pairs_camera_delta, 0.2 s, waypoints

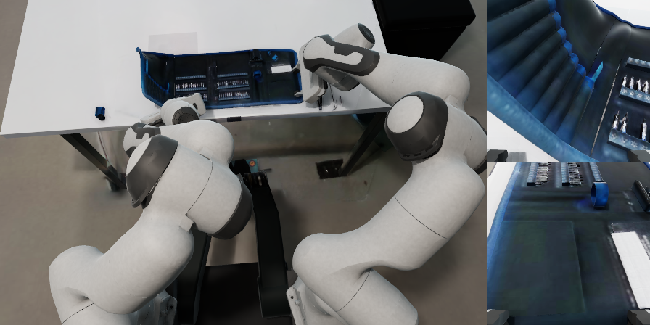R 180 -273 1139, -55 28 79, -1 -95 32, 77. L -240 -173 1103, -34 -25 91, 88 -43 21, 78. Camera 983, -1 -37 -93

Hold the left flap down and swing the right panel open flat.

R: position x=+2 y=+18 z=+24 rotation rx=+0.0 ry=-0.1 rz=-0.3 grip=+1 | L: position x=+7 y=-8 z=+16 rotation rx=+0.4 ry=-0.4 rz=+0.2
